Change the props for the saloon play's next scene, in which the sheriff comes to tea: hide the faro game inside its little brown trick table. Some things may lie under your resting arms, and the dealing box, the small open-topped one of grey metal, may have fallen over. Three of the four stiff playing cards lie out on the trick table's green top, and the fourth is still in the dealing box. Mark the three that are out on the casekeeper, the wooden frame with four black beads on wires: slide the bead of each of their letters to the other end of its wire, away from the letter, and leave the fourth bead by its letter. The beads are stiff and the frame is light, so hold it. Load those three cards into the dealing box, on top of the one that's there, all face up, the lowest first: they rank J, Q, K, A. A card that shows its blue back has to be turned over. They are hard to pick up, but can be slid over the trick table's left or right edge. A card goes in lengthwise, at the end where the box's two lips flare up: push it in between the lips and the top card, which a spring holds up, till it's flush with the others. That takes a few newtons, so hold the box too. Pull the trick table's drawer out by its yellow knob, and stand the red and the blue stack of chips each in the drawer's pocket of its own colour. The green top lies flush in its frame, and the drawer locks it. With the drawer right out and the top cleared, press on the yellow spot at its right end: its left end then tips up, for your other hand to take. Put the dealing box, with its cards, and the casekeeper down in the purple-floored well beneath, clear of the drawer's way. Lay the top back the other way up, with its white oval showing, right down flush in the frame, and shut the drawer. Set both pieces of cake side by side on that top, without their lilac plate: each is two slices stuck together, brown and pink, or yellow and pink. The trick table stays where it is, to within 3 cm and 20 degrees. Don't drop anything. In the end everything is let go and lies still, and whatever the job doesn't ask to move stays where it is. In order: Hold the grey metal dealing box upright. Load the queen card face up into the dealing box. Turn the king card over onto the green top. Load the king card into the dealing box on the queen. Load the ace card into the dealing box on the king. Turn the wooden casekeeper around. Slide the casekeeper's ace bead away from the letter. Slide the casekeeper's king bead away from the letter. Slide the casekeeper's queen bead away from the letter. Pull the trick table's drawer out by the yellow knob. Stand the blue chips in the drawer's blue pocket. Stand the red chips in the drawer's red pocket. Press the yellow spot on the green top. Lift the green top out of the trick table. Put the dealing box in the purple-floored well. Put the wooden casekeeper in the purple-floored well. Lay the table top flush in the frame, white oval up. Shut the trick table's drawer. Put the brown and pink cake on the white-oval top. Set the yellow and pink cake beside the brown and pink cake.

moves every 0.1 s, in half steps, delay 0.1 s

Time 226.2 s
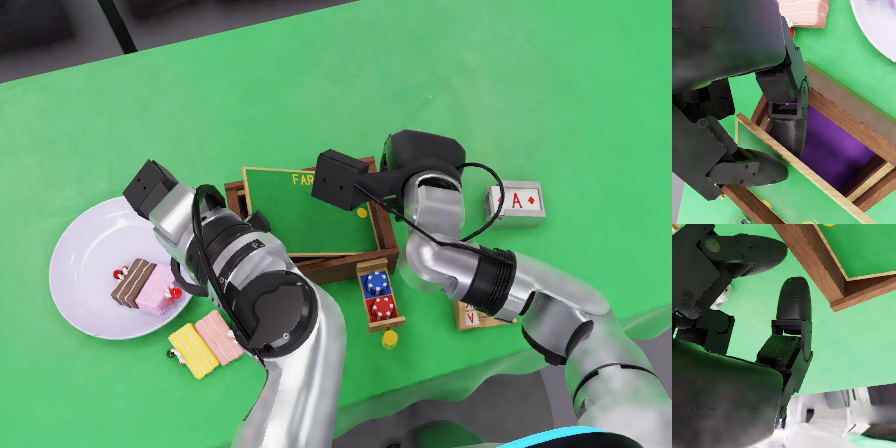C567 R523662327491599506491493599015e562634284 L483655314559541569542411518005e496603272

R555512512510506482509 L483490495
R557512513510506482523 L486478498494496498500
R566512516511508478522 L486468498488494498500
R584516519514510473518e532512478 L490460499487492496500
R558510515512506481513e520514481 L502474501492496493500
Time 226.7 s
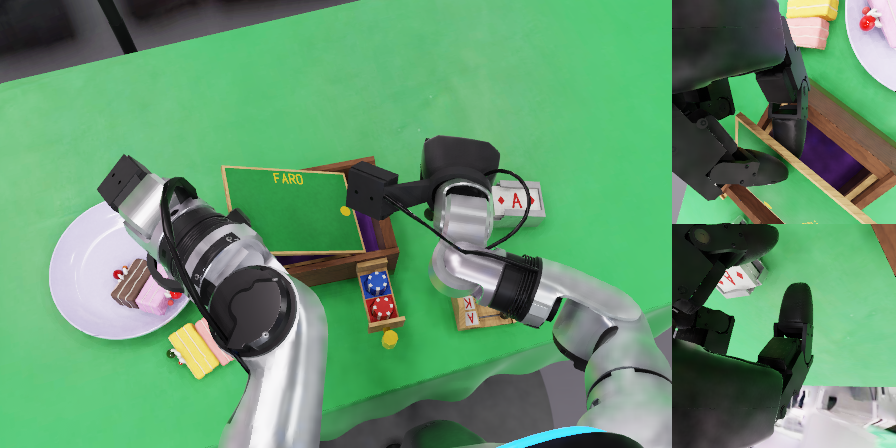C567 R537666328507599511493490599030e569634282 L478650313556546569542413524005e492600272

R563510519512508481525 L504474501494496492500e482470497
R572508524513510479523 L499470502495496494500e483468495
R589516523512512472518 L495462503493494496500
R566508518510508480513 L500478500494496498500
R566510518510508480520 L498482506515494500500
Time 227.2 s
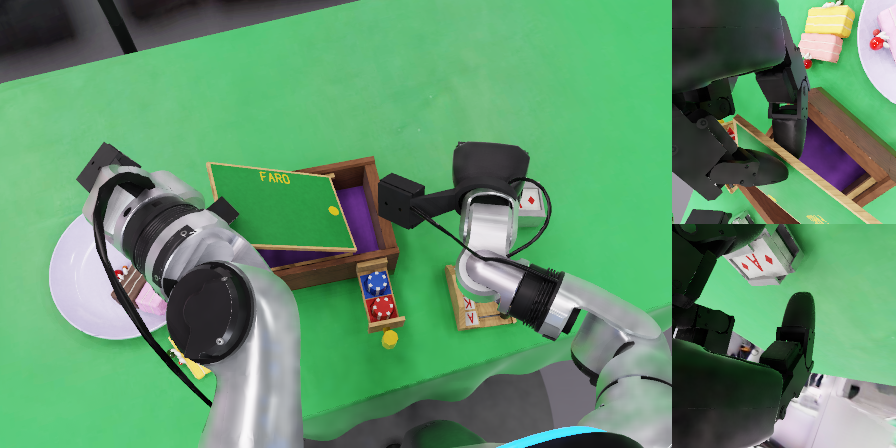C567 R550671331523596516494485599049e573636278 L476644312554551567540414532005e489594272

R576512519513510477518 L493486504531494507500
R564510515510508482514 L486488498524494509500
R539500510507506490510 L474486496526492512500
R519494508503504497508 L473484500533492514500
R517496505502506499507 L471486498539492518500
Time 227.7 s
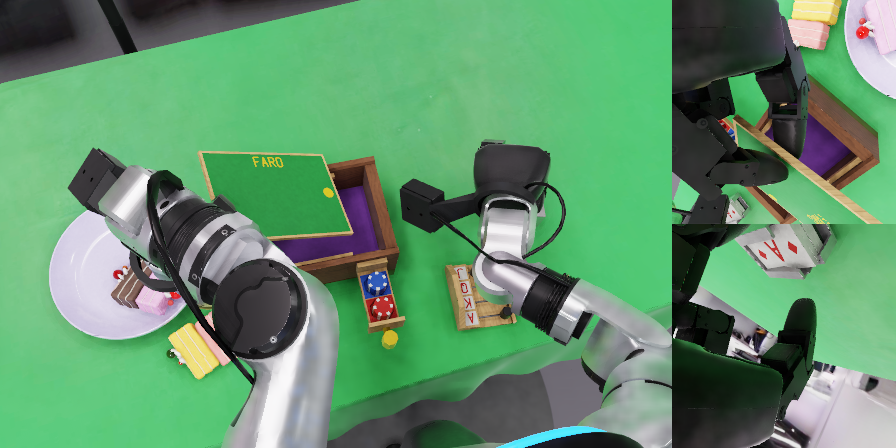C567 R559673333533592520494481598061e575637276 L475642313550539577542411518005e496595272

R517496505502506499506 L465486498540488518500
R517496505502506499506 L463486497542488519500
R512498502502504499506 L465486498542488519500
R508498500501502498506 L462484495544490521500
R504498501501502498505 L460482494544488520500e516548494
